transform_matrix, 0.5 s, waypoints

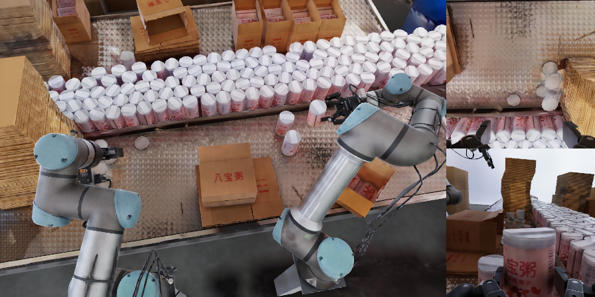R 565 -447 175, 5 97 -26, 100 -3 7, 63. L 372 360 404, 43 0 -90, 2 100 1, 87. Camera -116 70 1254, 47 -8 -88, -16 -99 0
right matrix: -0.060 0.997 0.050 0.565 0.260 -0.033 0.965 -0.447 0.964 0.071 -0.257 0.175; gripper: 0.063
left matrix: -0.903 0.019 0.430 0.372 0.021 1.000 0.000 0.360 -0.430 0.009 -0.903 0.404; gripper: 0.087

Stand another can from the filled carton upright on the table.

right matrix: 0.008 0.998 0.064 0.601 0.082 -0.065 0.995 -0.423 0.997 -0.002 -0.082 0.073; gripper: 0.023
